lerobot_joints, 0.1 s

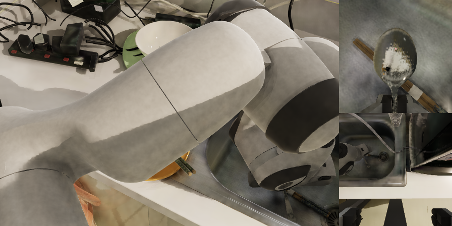R joints -1 -43 -1 -156 0 116 44, 330 -260 354, 5 1 -100, -2 -100 -1, 78. L joints -35 66 9 -105 7 176 -24, 521 13 -164, 15 9 -98, 51 -86 0, 5. Camera -117 7 733, 59 32 -74, 49 -87 1
{"right_j1.pos": -0.9, "right_j2.pos": -43.2, "right_j3.pos": -0.9, "right_j4.pos": -155.9, "right_j5.pos": 0.1, "right_j6.pos": 115.8, "right_j7.pos": 44.5, "right_grip.pos": 100, "left_j1.pos": -34.6, "left_j2.pos": 65.9, "left_j3.pos": 9.1, "left_j4.pos": -105.5, "left_j5.pos": 6.6, "left_j6.pos": 175.6, "left_j7.pos": -23.9, "left_grip.pos": 7}

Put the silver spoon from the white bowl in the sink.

{"right_j1.pos": -0.9, "right_j2.pos": -43.2, "right_j3.pos": -0.9, "right_j4.pos": -155.9, "right_j5.pos": 0.1, "right_j6.pos": 115.8, "right_j7.pos": 44.5, "right_grip.pos": 100, "left_j1.pos": -33.6, "left_j2.pos": 67.7, "left_j3.pos": 8.3, "left_j4.pos": -103.0, "left_j5.pos": 5.9, "left_j6.pos": 174.9, "left_j7.pos": -24.4, "left_grip.pos": 0}
